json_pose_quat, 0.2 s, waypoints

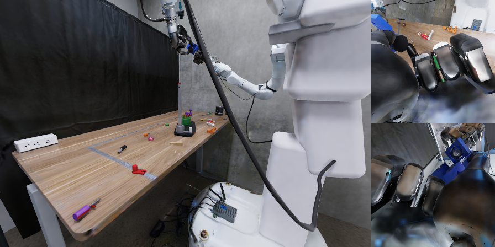R 465 -20 519, 8 100 -3, -87 6 -49, 70, tips -31 -123 247, -31 -210 247, -5 -142 145, 21 -138 143, 37 -147 131. L 455 41 514, -48 -81 -33, 25 23 -94, 21, tips -41 152 229, -42 186 228, -20 155 132, 0 156 130, 15 166 116. Camera 20 779 294, 52 -82 -26, -84 -54 0
{"right": {"position": [0.465, -0.020, 0.519], "rotation": [0.615, -0.603, 0.387, 0.329], "gripper": 0.070, "thumb": [-0.031, -0.123, 0.247], "index": [-0.031, -0.210, 0.247], "middle": [-0.005, -0.142, 0.145], "ring": [0.021, -0.138, 0.143], "little": [0.037, -0.147, 0.131]}, "left": {"position": [0.455, 0.041, 0.514], "rotation": [0.127, -0.256, -0.775, 0.563], "gripper": 0.021, "thumb": [-0.041, 0.152, 0.229], "index": [-0.042, 0.186, 0.228], "middle": [-0.020, 0.155, 0.132], "ring": [0.000, 0.156, 0.130], "little": [0.015, 0.166, 0.116]}}

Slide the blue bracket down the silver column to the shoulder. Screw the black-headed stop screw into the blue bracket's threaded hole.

{"right": {"position": [0.468, -0.019, 0.518], "rotation": [0.548, -0.569, 0.450, 0.417], "gripper": 0.026, "thumb": [-0.031, -0.122, 0.247]}, "left": {"position": [0.454, 0.042, 0.515], "rotation": [0.131, -0.258, -0.776, 0.560], "gripper": 0.001, "thumb": [-0.041, 0.151, 0.229], "index": [-0.042, 0.185, 0.228]}}
